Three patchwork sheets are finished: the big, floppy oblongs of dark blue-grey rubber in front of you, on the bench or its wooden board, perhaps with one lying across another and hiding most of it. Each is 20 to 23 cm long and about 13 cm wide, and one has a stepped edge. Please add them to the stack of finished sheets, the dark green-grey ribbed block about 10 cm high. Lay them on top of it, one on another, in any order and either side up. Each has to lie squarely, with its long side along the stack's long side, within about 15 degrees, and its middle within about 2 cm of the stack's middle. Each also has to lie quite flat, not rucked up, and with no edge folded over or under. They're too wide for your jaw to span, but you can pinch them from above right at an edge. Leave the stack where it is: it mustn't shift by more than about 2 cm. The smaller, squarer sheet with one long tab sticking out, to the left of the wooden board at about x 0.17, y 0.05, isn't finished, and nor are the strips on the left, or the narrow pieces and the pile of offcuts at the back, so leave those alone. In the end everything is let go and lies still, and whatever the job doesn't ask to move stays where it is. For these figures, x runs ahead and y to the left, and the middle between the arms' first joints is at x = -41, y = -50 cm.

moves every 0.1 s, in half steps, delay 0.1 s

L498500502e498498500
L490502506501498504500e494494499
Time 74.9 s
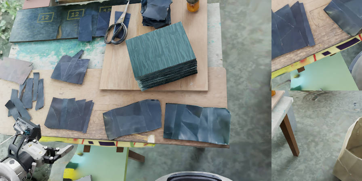C565 R590644324478522595598500522126e596696222 L392673287537562569588500453126e397672179

L479504510501496506500e490488498
L470504514500496510500e484482496
L461506520501494515500e478476497
L455506525502496517500e476470497
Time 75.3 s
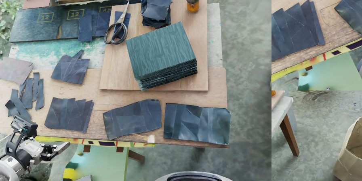C565 R590644324478522595598500522126e596696222 L386673290529563572590508456126e394669178

L451508526504498519500e472464496
L449508527503498523500e470460497
L448510529502500525500e467456501
L450510532502504527500e466452505
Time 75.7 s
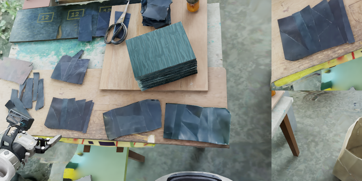C565 R590644324478522595598500522126e596696222 L374674298516564575586528458126e387660179

L452512530501508531500e464450506
L458514531501512533500e465448510
L468518532499518533500e463448516
L475524529497522532500e465446521
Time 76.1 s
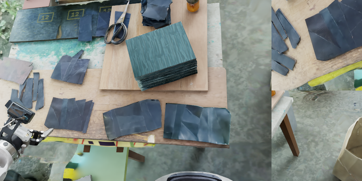C565 R590644324478522595598500522126e596696222 L367675304508566575574546452126e381651181

L484530527493526529500e466446523
L493536523491530529500e469448530
L498542518489532528500e470452532
L506550512486534526500e474454535
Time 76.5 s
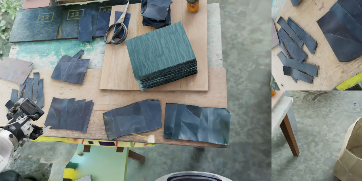C565 R590644324478522595598500522126e596696222 L365681310508570571550559436126e374641186

L511556505483536523500e475456537
L513562495479538522500e478460540
L513564487477536519500e481464539
L515564481476534515500e485470540
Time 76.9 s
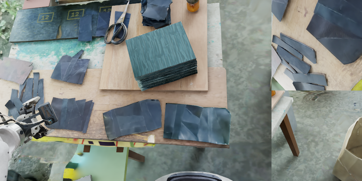C565 R590644324478522595598500522126e596696222 L368692310514580558520555419126e370633193

L514564476476532513500e487474538
L511560472477530511500e490478537
L507556469477526509500e490482535
L505548468478522507500e493484531
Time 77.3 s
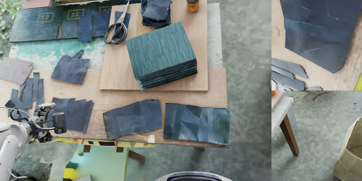C565 R590644324478522595598500522126e596696222 L372704305518590541496542409126e368628201

L505542470480520506500e494488527
L501532476485516505500e495492521
L500524482487510503500e496494516
L499514487491504502500e498496510
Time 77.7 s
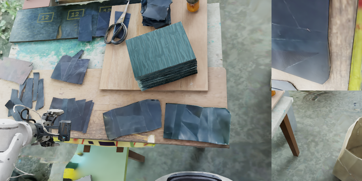C565 R590644324478522595598500522126e596696222 L373711300519594528484531406126e367626205

L499506494e500498502
hold
hold
hold
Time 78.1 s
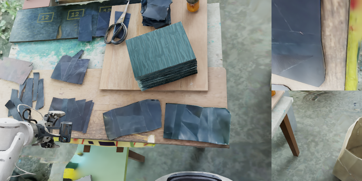C565 R590644324478522595598500522126e596696222 L373712300518595527483530406126e366626206

hold
L500504500500500500460
L500506502500500500460
L500508502500500500460
L500506502502500500460e501520496
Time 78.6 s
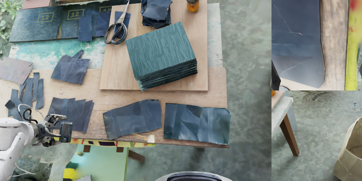C565 R590644324478522595598500522126e596696222 L372713300518595526483529406076e366627206

L500508502502500500460e501524494
L503506503500500498464
L502506502500500498479
L500504502500500500492
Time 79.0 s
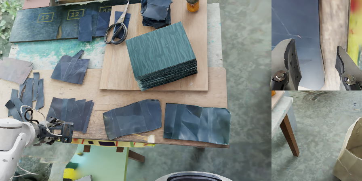C565 R590644324478522595598500522126e596696222 L373714300518595527483530406033e367630206

L500504502e500518498
L499506504e500520498
L501508504
L500506502
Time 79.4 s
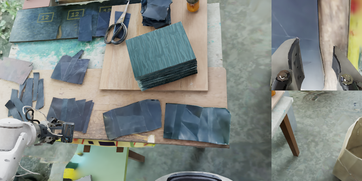C565 R590644324478522595598500522126e596696222 L373715300518595527483530406032e367631206

L500500500
L500500500
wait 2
L500500500500500500468
L500500500500500500468
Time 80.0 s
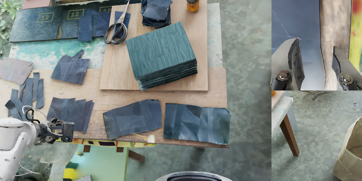C565 R590644324478522595598500522126e596696222 L373715300518595527483530406014e367631206

L500500500500500500481
L500500500500500500493
L500500500500500500493
L500500500500500500493
L500474500
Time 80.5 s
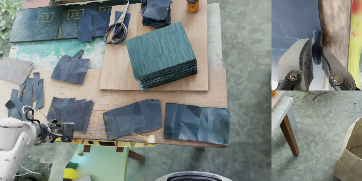C565 R590644324478522595598500522126e596696222 L373715300518595527483530406008e367631206

L500450500
L501462504
L502488502
hold
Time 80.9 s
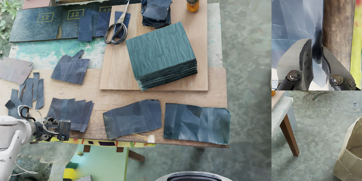C565 R590644324478522595598500522126e596696222 L373709301518595527483530406008e367632205

hold
hold
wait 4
L506466518511500498493
L512432536523498497493
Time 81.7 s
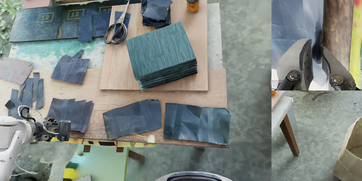C565 R590644324478522595598500522126e596696222 L373707301519594529483532407008e367632203

L516412545530498495493
L516412545528498496493
L516412545528498496493
L514412544530498496493
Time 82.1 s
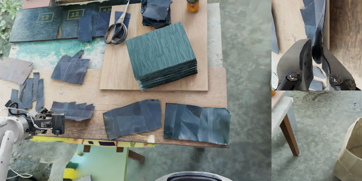C565 R590644324478522595598500522126e596696222 L377689310521586546486550414008e368634200

L514412544530498496493
L516410545528498496493
L516410545528498496493
L514410544530498496493
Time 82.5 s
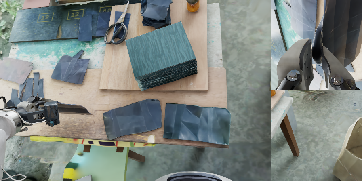C565 R590644324478522595598500522126e596696222 L380672318522575562490565425008e369637199

L508446527519498498493e500494500
L502480511506500499493e498488500
hold
hold
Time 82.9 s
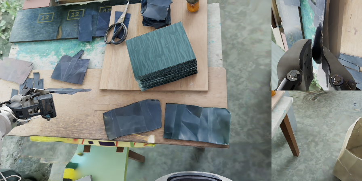C565 R590644324478522595598500522126e596696222 L381665322523570568491571430008e369637199

hold
hold
hold
hold
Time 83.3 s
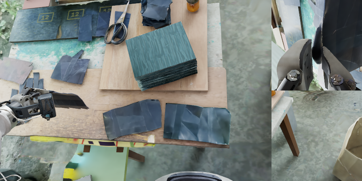C565 R590644324478522595598500522126e596696222 L381665322523570568491571430008e369637199

hold
hold
hold
hold
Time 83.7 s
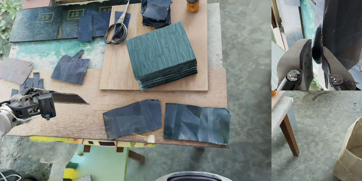C565 R590644324478522595598500522126e596696222 L381665322523570568491571430008e369637199

hold
hold
hold
hold
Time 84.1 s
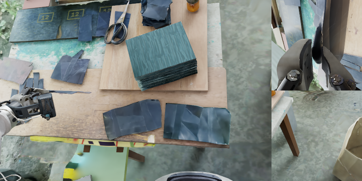C565 R590644324478522595598500522126e596696222 L381665322523570568491571430008e369637199

hold
hold
hold
hold
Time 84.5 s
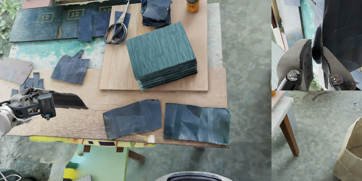C565 R590644324478522595598500522126e596696222 L381665322523570568491571430008e369637199

hold
hold
hold
hold
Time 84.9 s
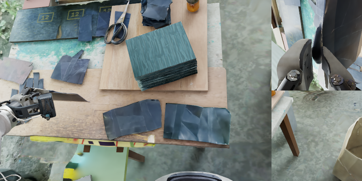C565 R590644324478522595598500522126e596696222 L381665322523570568491571430008e369637199

hold
hold
hold
hold
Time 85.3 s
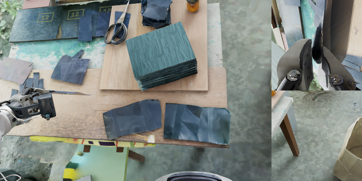C565 R590644324478522595598500522126e596696222 L381665322523570568491571430008e369637199

hold
hold
hold
hold
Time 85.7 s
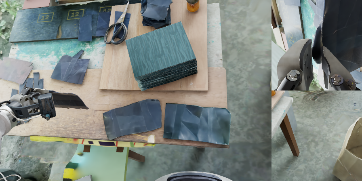C565 R590644324478522595598500522126e596696222 L381665322523570568491571430008e369637199

hold
hold
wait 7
L503500503e500500502
L508496512e497494512
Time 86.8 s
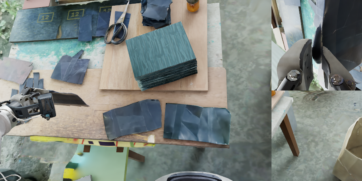C565 R590644324478522595598500522126e596696222 L381665322523569568491571431008e368636200

L517492526501502496493e492486525
L526488541501504496493e489480539
L531486552501502496493e488474551
L539480564501502494493e490466561
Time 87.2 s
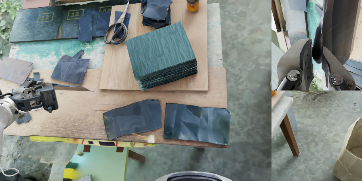C565 R590644324478522595598500522126e596696222 L387661332527567569492573432008e367631209

L545480572499502494493e492460572
L554480578497502493493e498456582
L561478582497500493493e504450589
L567478585497498495493e512446593
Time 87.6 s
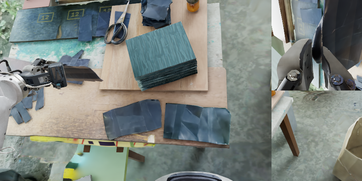C565 R590644324478522595598500522126e596696222 L397656346531566568496573431008e367624223

L571484586495496497493e522444599
L575486585493494496493e533440600
L578484581492490500493e545438599
L583488576489488502493e556440597
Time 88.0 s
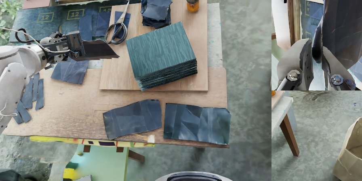C565 R590644324478522595598500522126e596696222 L415652365529569566503569427008e375611245

L589490570489488502493e567442593
L586492563491486504493e575446585
L586496555490484506493e583450578
L586498544488482508493e589454570
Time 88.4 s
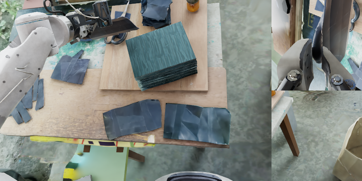C565 R590644324478522595598500522126e596696222 L432651376523573564510564423008e387601261

L585500534490482510493e593458560
L582500525491484510493e593464550
L581502514490486508493e591470541
L574500509492486508493e589474533
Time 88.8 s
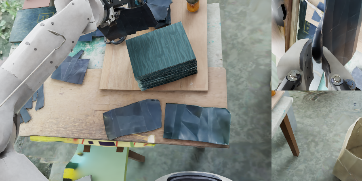C565 R590644324478522595598500522126e596696222 L450651381512579560517558420008e406593272

L567500503494486509493e582480525
L560502497494488509493e574484519
L551504493494490509493e564490515
L541502493494492507493e551492510
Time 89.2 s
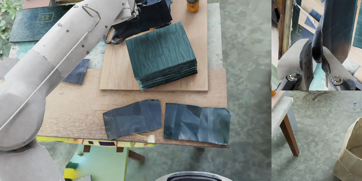C565 R590644324478522595598500522126e596696222 L464652380501583555521554419008e421589276

L528502494497494503493e536494504
L513500499e520496503
Le508500502
hold
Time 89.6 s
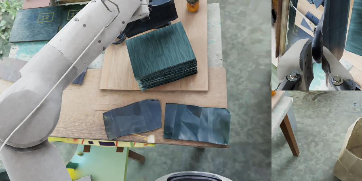C565 R590644324478522595598500522126e596696222 L467652380500583555522554419008e426589277

hold
hold
hold
hold
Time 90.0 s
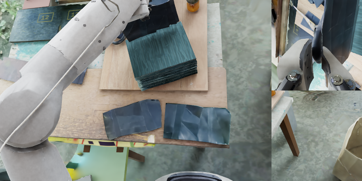C565 R590644324478522595598500522126e596696222 L467652380499583555522554419008e426589277

hold
hold
hold
hold
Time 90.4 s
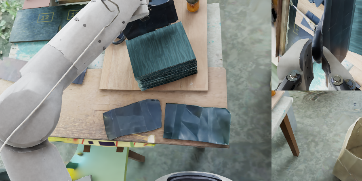C565 R590644324478522595598500522126e596696222 L467652380499583555522554419008e426589277

hold
hold
hold
hold
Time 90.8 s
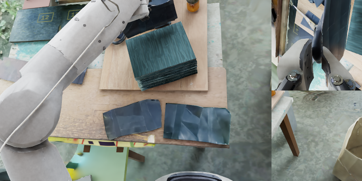C565 R590644324478522595598500522126e596696222 L467652380499583555522554419008e426589277

hold
hold
hold
hold
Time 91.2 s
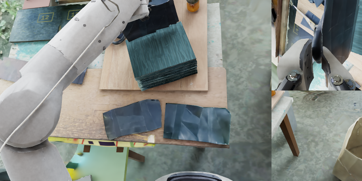C565 R590644324478522595598500522126e596696222 L467652380499583555522554419008e426589277

hold
hold
hold
hold
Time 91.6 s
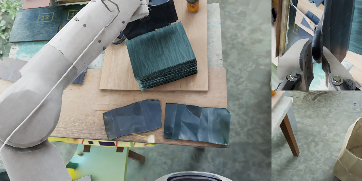C565 R590644324478522595598500522126e596696222 L467652380499583555522554419008e426589277

hold
hold
hold
hold
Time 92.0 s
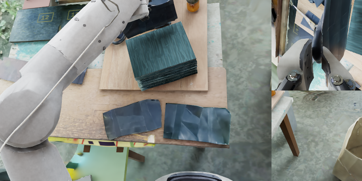C565 R590644324478522595598500522126e596696222 L467652380499583555522554419008e426589277

hold
hold
hold
hold
